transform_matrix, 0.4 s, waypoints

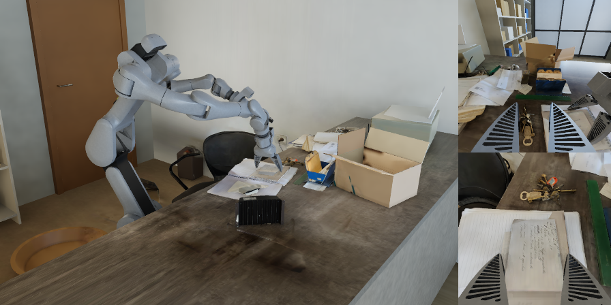R 479 288 42, 3 47 -88, 100 -7 0, 118. L 421 457 230, 87 -12 -47, -14 -99 0, 60. Camera 987 -1664 856, -33 88 -34, 94 35 0
right matrix: 0.062 0.998 0.031 0.479 0.882 -0.070 0.465 0.288 0.466 -0.002 -0.885 0.042; gripper: 0.118
left matrix: 0.468 -0.137 0.873 0.421 -0.068 -0.991 -0.118 0.457 0.881 -0.004 -0.473 0.230; gripper: 0.060

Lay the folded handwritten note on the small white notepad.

right matrix: 0.055 0.998 0.032 0.466 0.871 -0.064 0.486 0.261 0.487 0.001 -0.873 0.093; gripper: 0.120
left matrix: 0.468 -0.137 0.873 0.421 -0.067 -0.991 -0.119 0.457 0.881 -0.003 -0.473 0.231
